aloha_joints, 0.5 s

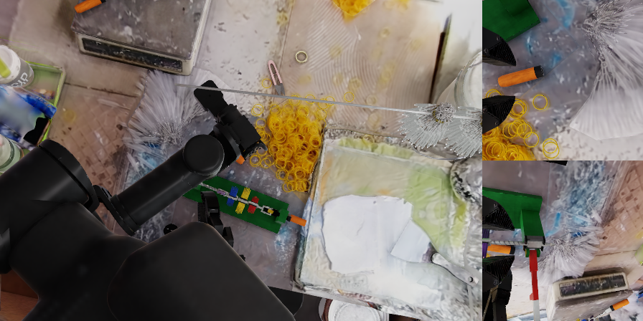R joints 10 -27 71 -109 70 25 18, 151 135 130, 42 67 -61, 64 27 72, 31. L joints 9 1 -11 -102 84 0 88, 295 177 78, 0 7 -100, 98 -19 -2, 39. Camera 144 18 1229, 12 11 -99, 67 -74 0
[0.162, 0.022, -0.192, -1.774, 1.469, -0.007, 1.542, 0.37, 0.178, -0.463, 1.246, -1.901, 1.217, 0.435, 0.313, 0.30]

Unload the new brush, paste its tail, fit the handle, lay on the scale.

[0.117, 0.031, -0.348, -1.654, 1.461, -0.448, 1.501, 0.38, 0.179, -0.437, 1.232, -1.868, 1.193, 0.435, 0.297, 0.30]
